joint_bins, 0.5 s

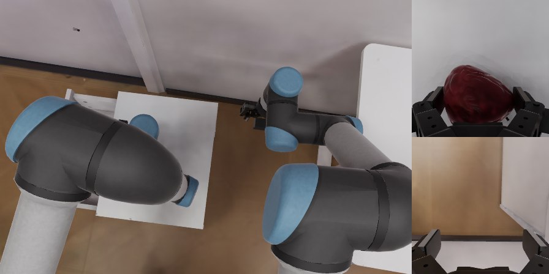R joints -176 -24 82 -145 -86 182, 669 -47 -165, -6 7 -100, -4 100 7, 85. L joints -193 -22 109 -174 -81 -105, 532 305 -229, 0 16 -99, 100 4 0, 71. Camera 320 69 989, 23 4 -97, 16 -99 0

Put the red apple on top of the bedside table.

128 128 128 128 128 128 254 128 132 126 127 128 128 109
